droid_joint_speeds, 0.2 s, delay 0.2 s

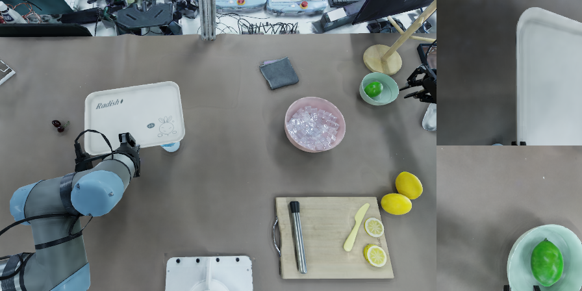R joints 75 -78 66 -39 134 -86, 632 -687 113, 25 17 -95, 79 54 30, 26. L joints -20 -110 -115 -92 -68 -174, 437 209 142, 57 8 -82, 81 13 58, 5. Camera 198 -31 823, 34 -1 -94, -2 -100 0

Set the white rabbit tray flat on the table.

[0.00, 0.00, 0.00, 0.00, 0.00, 0.00, 0.70, 0.06, 0.16, -0.09, -0.10, 0.04, 0.03, 1.00]
